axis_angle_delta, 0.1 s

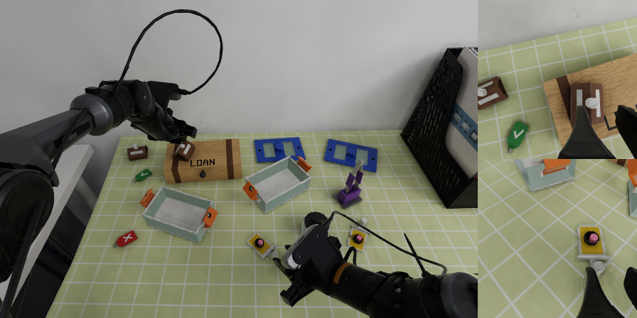R 226 -32 47, 56 53 -64, 70 -72 1, 30. L 489 207 128, 49 -13 -87, -25 -97 0, 30. Camera 13 42 567, 67 2 -74, 0 -100 -3

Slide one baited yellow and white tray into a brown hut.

right position: 0.0 0.0 0.0; rotation: 0.65 0.73 -0.21 0.1; gripper: 3.0
left position: 0.0 0.0 -0.1; rotation: -0.40 0.84 0.36 0.3; gripper: 2.9
